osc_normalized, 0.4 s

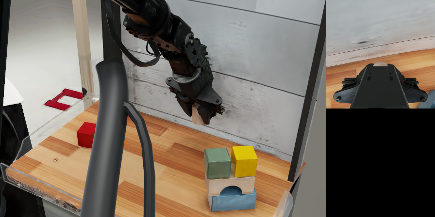R 390 -35 64, 43 -8 -90, -21 -98 -1, 28. Camera -136 -258 436, 74 40 -54, 48 -88 0

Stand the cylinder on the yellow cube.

[-0.175, -0.176, 0.237, 0.001, 0.013, -0.424, 0.41]
